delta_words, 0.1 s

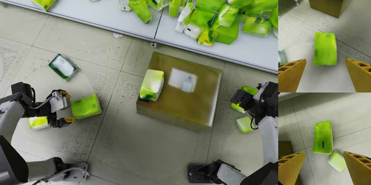R 461 784 215, 28 87 40, 83 0 -56, 94. L -297 794 198, 68 70 22, 30 1 -95, 93. Camera 891, 0 95 32, 100 0 0

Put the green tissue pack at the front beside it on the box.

R right 0 L right 6 away 2 ccw 1 tipright 4 open 1
